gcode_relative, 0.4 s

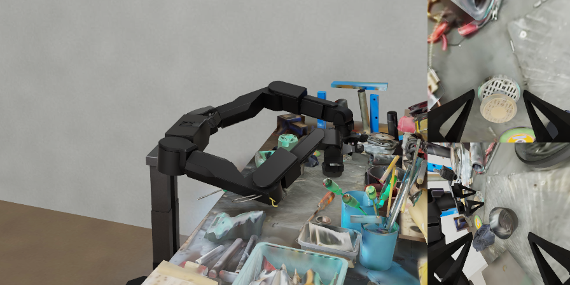R 675 11 82, 10 72 -69, 9 -70 -71, 98. L 718 237 13, 11 -6 -99, -50 -87 0, 87. Base. Camera 643 -1827 800, -22 91 -34, 97 23 0

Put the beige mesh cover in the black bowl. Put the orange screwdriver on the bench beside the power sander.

T1 G91 G1 X-3.3 Y1.3 Z6.2 A0.2 B-0.3 C0.5 S99.7
T2 G91 G1 X-0.5 Y-0.7 Z0.0 A0.0 B0.0 C0.0 S88.4
